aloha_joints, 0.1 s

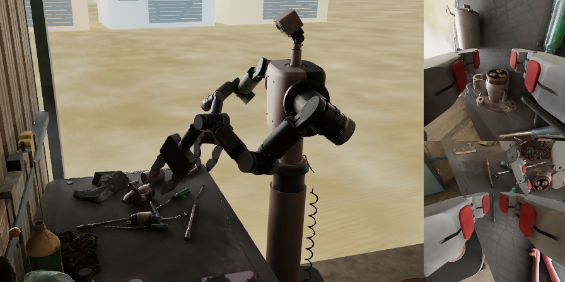R joints -70 41 -150 110 -103 28 -44, 359 -69 91, 25 80 -55, 96 -29 0, 27. L joints -125 -107 146 -78 -13 74 75, 547 -16 49, 40 -47 -79, -51 60 -62, 70. Torso joints 66. Base. Camera 472 1686 856, -8 -94 -34, -100 9 0
[-2.185, -1.875, 2.546, -1.359, -0.225, 1.283, 1.315, 0.66, -1.224, 0.713, -2.617, 1.926, -1.798, 0.482, -0.775, 0.25, 0.066, 0.000, 0.000, 0.000]

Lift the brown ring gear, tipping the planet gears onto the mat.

[-2.195, -1.864, 2.528, -1.335, -0.244, 1.261, 1.340, 0.65, -1.224, 0.713, -2.617, 1.926, -1.798, 0.482, -0.775, 0.31, 0.066, 0.000, 0.000, 0.000]
